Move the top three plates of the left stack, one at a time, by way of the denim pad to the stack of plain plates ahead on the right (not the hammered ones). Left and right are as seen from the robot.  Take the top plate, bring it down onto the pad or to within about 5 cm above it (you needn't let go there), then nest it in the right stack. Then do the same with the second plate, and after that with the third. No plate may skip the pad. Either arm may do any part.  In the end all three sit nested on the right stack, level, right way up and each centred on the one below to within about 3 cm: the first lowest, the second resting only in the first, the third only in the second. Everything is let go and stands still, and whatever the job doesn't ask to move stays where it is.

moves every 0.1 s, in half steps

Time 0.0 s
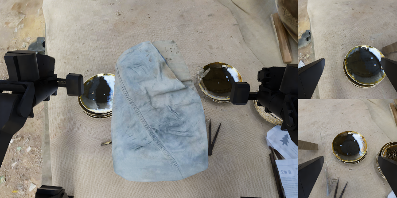C560 R582633338503564577600499497086 L431632347505562578600502492087

R500500500501528535479 L500500500498472463460
R501502502502556572479 L500498500498444428460
R500500500502572591491 L500498500495430409460
R500502500502570591509 L500500500495430409465
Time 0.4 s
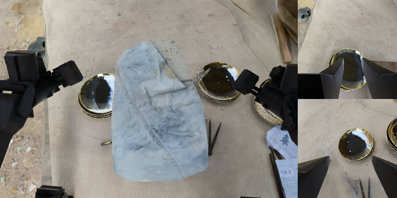C560 R583633338503564577582542461066 L431632347504562578586458529024

R500500500504570589500 L500500500496432411486
R498502501504570589500 L500500500496432411493
R500500500503570588500 L500500500496432411507
R500500500501568589500 L500500500495430409500
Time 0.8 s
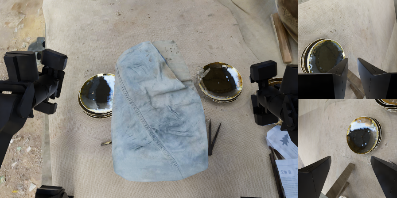C560 R583633338503564576518575436062 L431632347504563578525424560015

R500500500502540556500 L502498499497458446500
R498500501502514518500 L502498499498486482500
R498500501
hold
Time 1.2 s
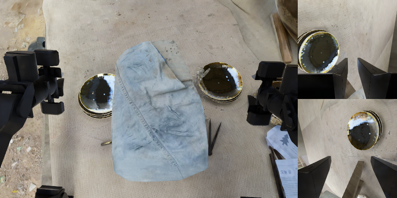C560 R583634338502564577498577436062 L431632347505563578505422563015

hold
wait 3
L503506501
L509530504498504501500
L519558504497508499500
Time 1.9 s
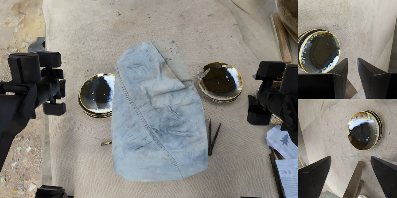C560 R583633338503564577498577436062 L432635348505563577506423563015

L527582502496510498500
L530604495496510498500
L534616486496512498500
L535620476496512498500
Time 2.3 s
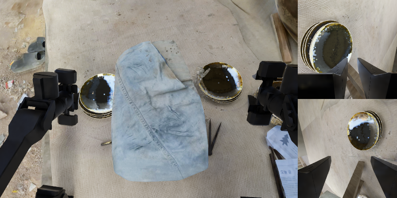C560 R583633338503564577498577436062 L438656346512565575510424565015

L533616465496514498500
L528608461497512499500
L521594461497510499500
L517570466497508499500
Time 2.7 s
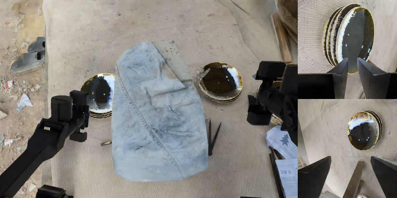C560 R583633338503564577498577436062 L443677338518567572514426566015

L510542478
L504514491
hold
hold
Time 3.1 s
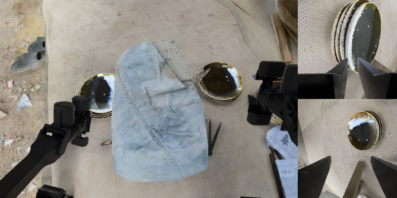C560 R583633338503564577498577436062 L444680336519567572515426566015

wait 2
L502510511
L508532532
L512550549
L508546540
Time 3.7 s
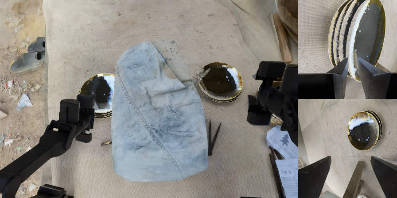C560 R583633338503564577498577436062 L445687342519567572515426566015

L503524517
L500506504
hold
hold
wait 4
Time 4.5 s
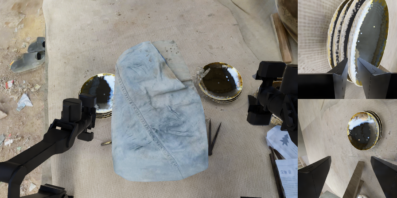C560 R583633338503564577498577436062 L446688344519567572515426566015

L499500498500500500485
L499502498498500501485
L496492490
L496482482
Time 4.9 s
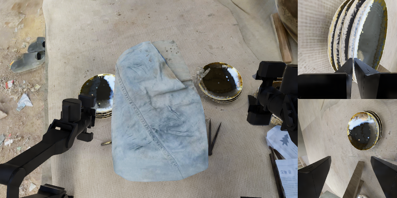C560 R583633338503564577498577436062 L445688343519567571515426566001

L494486480
L494488480
L492486476
L492486476
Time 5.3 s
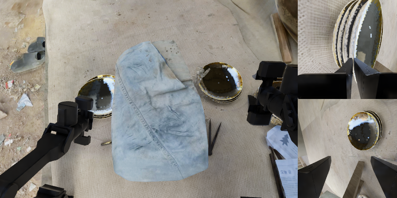C560 R583633338503564577498577436062 L444685338519568571515426566001

L497492488
L498496497
hold
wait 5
L501504502506500499517
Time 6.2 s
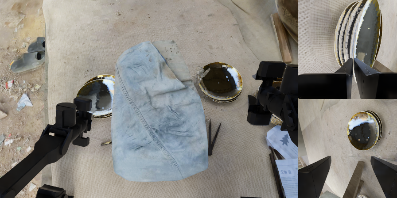C560 R583633338503564577498577436062 L444684337519567572515426566002

L500504504512500497517
L502508503510500496515
L501506506507500496500
L501508506505500497500
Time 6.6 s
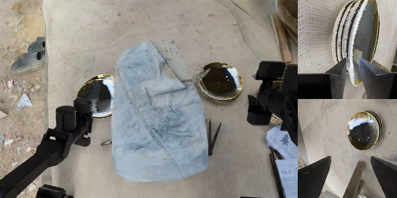C560 R583633338503564577498577436062 L444685339520562576513421560018

L500510504504500500500
L500508504504498500500
L500508504504498500500
L501508506506500499500
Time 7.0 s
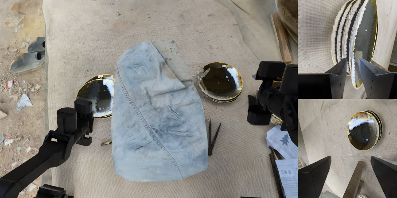C560 R583633338503564577498577436062 L444686340521559578512419558018

L501510506
L501506502503500498500
hold
hold
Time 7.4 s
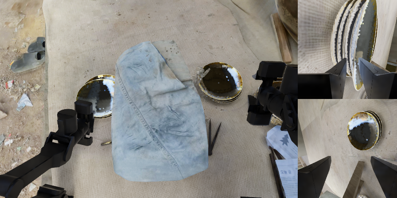C560 R583633338503564577498577436062 L444687340521557580511418556018

hold
hold
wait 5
L500502500500500500481
L499506498500500500481
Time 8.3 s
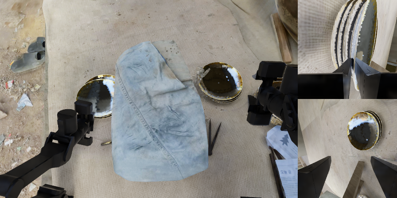C560 R583633338503564577498577436062 L444688340521557579511418556003

L499492498503500501495
L502476499
L501466502507500500500
L499466503507498500500
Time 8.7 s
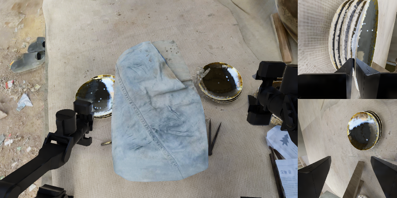C560 R583633338503564577498577436062 L444684339521556580511417554001

L499468503507498500499
L499470503507500500499
L499482503
L501492502
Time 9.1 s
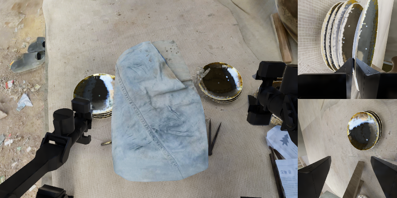C560 R583633338503564577498577436062 L444680340521553582511415552001

hold
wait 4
R483494496501494502500
R439476486506480501500
R387456469512464500500
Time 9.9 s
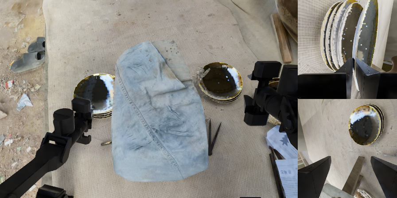C560 R575631337495562578503578438062 L444680340521553582511415552001

R355446449517454501500
R359444433517452501500
R386454430514458503500
R429468450508472502500
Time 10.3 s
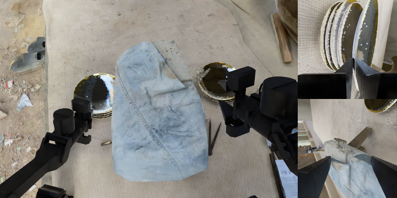C560 R549620324470554579519584450062 L444680340521553582511415551001

R472488478503488501500
R495498496
hold
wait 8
R467498500501490502500
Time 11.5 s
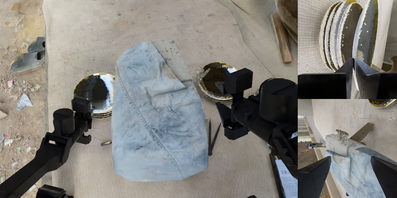C560 R547619323467553578521585452062 L445680340521553582511415551001

R393498491505466504500
R334498476509448506500
R356500470508456505500
R430502482503480501500
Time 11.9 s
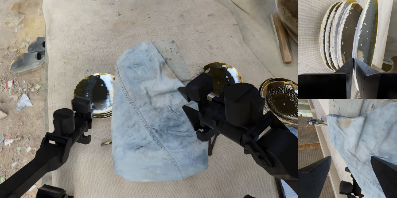C560 R521619319445548568530588463062 L445680340521553582511415551001

R486502497
hold
hold
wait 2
L499494503
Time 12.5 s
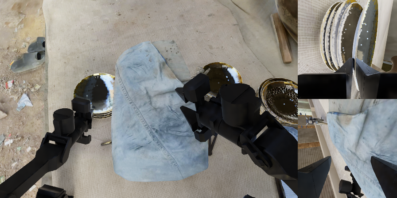C560 R520619319445548568531587463062 L445680340521553582511415551001

L499478510
L498458520500498500499
L499434529503496501499
L499414532
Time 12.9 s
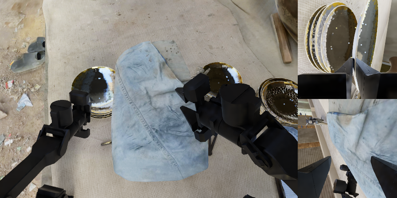C560 R520619319445549568531587463062 L444670344520552583511415551001

L495398529503496501499
L493384523503496501499
L490376511504496500499
L486374500504494500499
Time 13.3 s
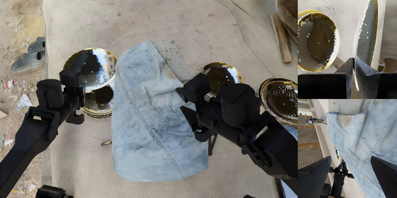C560 R520620319445549568531587463062 L443647348517550585510414549001

L485374488503494501499
L483382477503496501499
L484390467503498501499
L483408466503496501499
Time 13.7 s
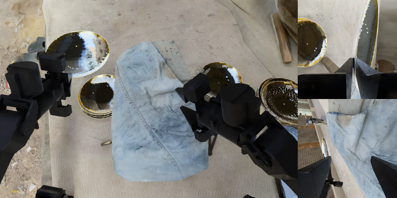C560 R520620319445549568531587463062 L439624343514548586508413548001

L488426465
L491446470
L493466481
L497486492
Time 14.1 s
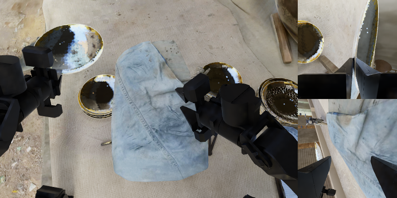C560 R520620319445549568531587463062 L438614339513548587508412547001

hold
hold
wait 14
L511502503500502500499
L548504501500514500499
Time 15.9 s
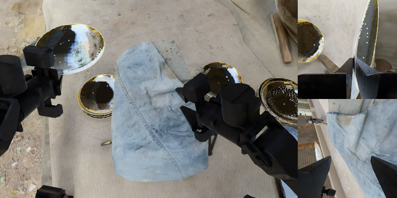C560 R520620319445549568531587463063 L440614338515548586509412547001

L594508496500530500499
L632512486498544501499
L656514471498552501499
L666516453498556501499
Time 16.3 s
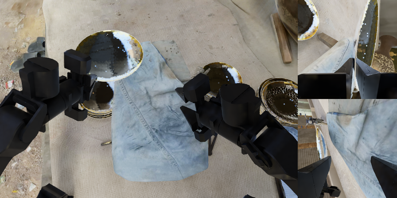C560 R520620319445549568531587463063 L467617334540549577523413543001

L661516437497554499499
L640514429498548501499
L610512434498540501499
L564508455498524501499
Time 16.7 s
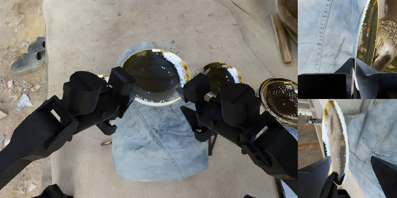C560 R520620319445549568531587463063 L492620321562550560536414535001

L524502482500508500499
L505500497
hold
hold
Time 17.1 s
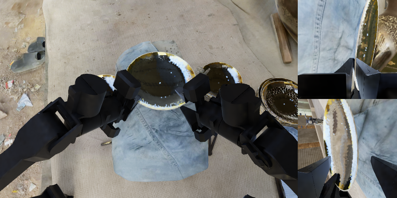C560 R520620319445549568531587462063 L494620320563550559537414534001

hold
hold
R502502499498500504460
R503504498497500507460
R504508500495500508460
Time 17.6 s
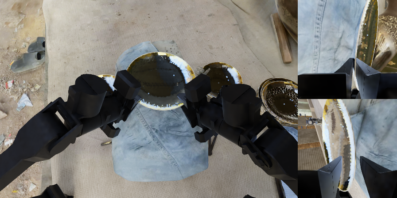C560 R521620319444548568529587461017 L494620320563550559537414534001

R504504500498500504473
R502504499498500501494
hold
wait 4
L496498498500500500514
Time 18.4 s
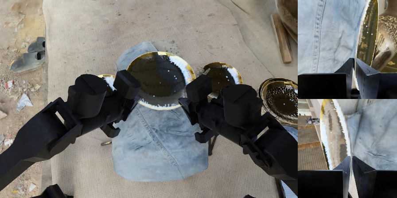C560 R521621318444549567528587460002 L494620319563550559537413534002

L495496496500500500513
R498492501 L490486492500500500511
R501484502 L489480490
R500480500 L488476489
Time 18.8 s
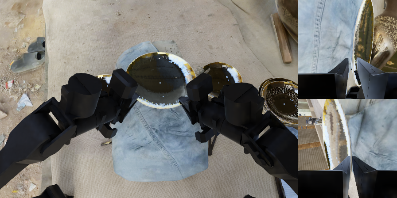C560 R521619318444549567528587460002 L492616318563550560537413534013

R499480498 L486476490
R500482500 L487476491
R500482500 L489476490
R500482500 L490478487
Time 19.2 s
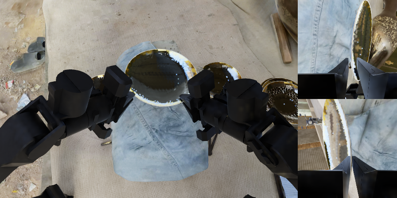C560 R521616318444549567528587460002 L490611316563549560536413533013

R498482501 L488478489
R500488500 L493486493
R499494498 L496494498
hold
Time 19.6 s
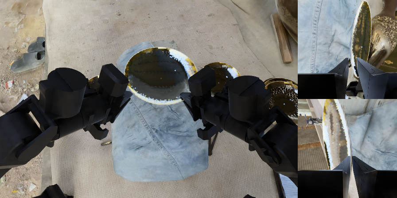C560 R521614318444549567528587460002 L489608314563549559537413533013

L501504502
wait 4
R508500514500504500499
R535492544502516499499
R568486582502530499499
R606478609502544499499
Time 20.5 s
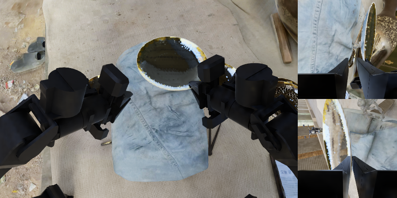C560 R531612330454548575521587456002 L489608315563550559537413533013

R639478621503552498499
R662476616502554496499
R672482602502554496499
R666486578502548496499
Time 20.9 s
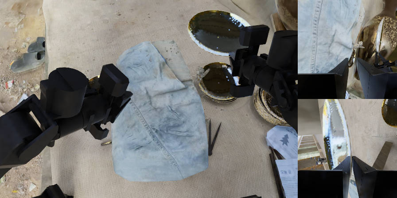C560 R563609352486548587506588453002 L489608315563550559537413534013

R639492552501538497499
R586494529501524497499
R535498511500510500499
R506498501
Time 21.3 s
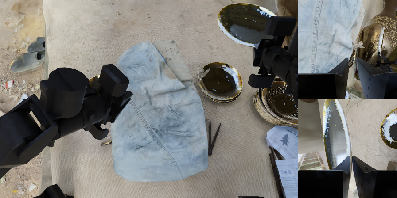C560 R579608358500548588500588452002 L489608315563550559537413534013

hold
hold
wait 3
L473512510500492500500
L413538526498474501500
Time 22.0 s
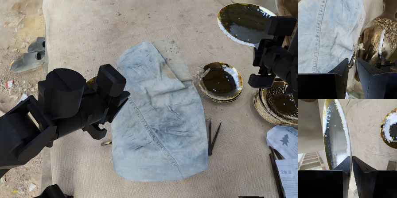C560 R579608357500548588500588452002 L484610316560550562535413535013

L369562532497462502500
L388556521497466502500
L446528508498484501500
L488504500
